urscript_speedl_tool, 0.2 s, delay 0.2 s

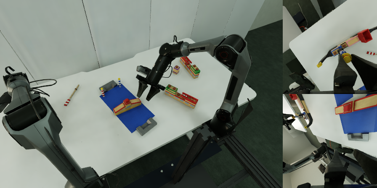R 12 615 488, -47 69 -55, 75 64 16, 50. L -474 637 384, -24 97 -5, 5 7 100, 29. Camera 804, 0 78 63, 100 0 0

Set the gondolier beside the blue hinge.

speedl(in_tool([0.000, 0.000, 0.000, 0.00, 0.00, 0.00]), a=5) # right
rq_move(125) # right
speedl(in_tool([-0.010, -0.003, 0.026, 0.03, -0.06, 0.02]), a=5) # left
rq_move(255) # left
